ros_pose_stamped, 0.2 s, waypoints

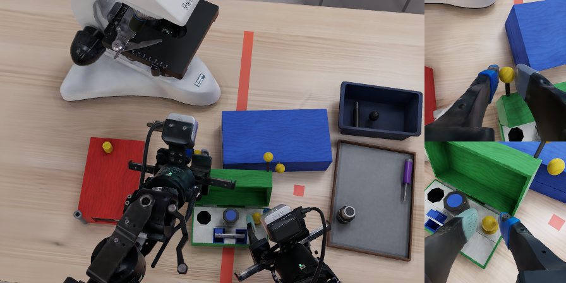R 224 -46 57, 70 47 -54, 56 -83 -1, 24. L 310 63 95, 68 -20 -71, -14 -98 15, 15. Camera 37 13 890, 35 3 -94, 9 -100 0
right_pose: {position: {x: 0.2235, y: -0.0463, z: 0.0568}, orientation: {x: -0.841, y: -0.253, z: -0.457, w: 0.142}}
right_gripper: {position: 0.0244}
left_pose: {position: {x: 0.3104, y: 0.0626, z: 0.0953}, orientation: {x: 0.923, y: -0.038, z: 0.372, w: 0.095}}
left_gripper: {position: 0.0155}

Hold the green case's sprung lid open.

right_pose: {position: {x: 0.2209, y: -0.0695, z: 0.0649}, orientation: {x: -0.877, y: -0.219, z: -0.409, w: 0.124}}
right_gripper: {position: 0.0232}
left_pose: {position: {x: 0.3078, y: 0.0618, z: 0.0953}, orientation: {x: 0.924, y: -0.040, z: 0.367, w: 0.094}}
left_gripper: {position: 0.0000}
